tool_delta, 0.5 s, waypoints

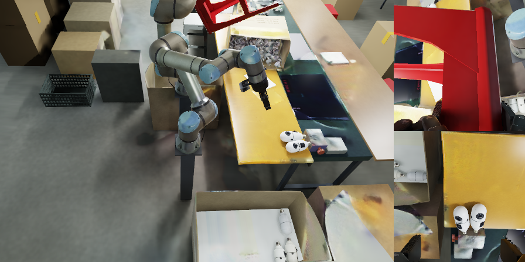R 384 878 920, 46 89 2, -6 1 100, 87. L 28 728 1780, 46 79 -39, -87 50 -2, 64. Camera 1304, 4 77 64, 100 -5 0

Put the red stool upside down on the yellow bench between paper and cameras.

L547369609495539558459
